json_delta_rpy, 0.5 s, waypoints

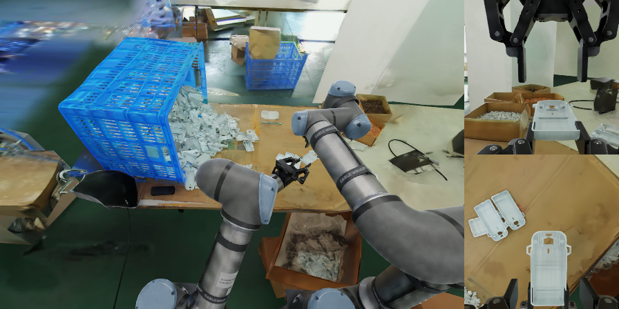R 566 -286 256, 0 0 -100, -77 -64 0, 64. L 543 -261 203, 64 -77 0, -77 -64 0, 43. Camera -61 47 982, 63 1 -78, 5 -100 2

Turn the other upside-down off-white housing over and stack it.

{"right": {"position": {"x": -0.9, "y": -1.7, "z": -43.5}, "rotation": {"roll": 0.0, "pitch": 0.0, "yaw": -1.5}}, "left": {"position": {"x": 0.1, "y": -0.1, "z": -0.8}, "grip": 0.02}}
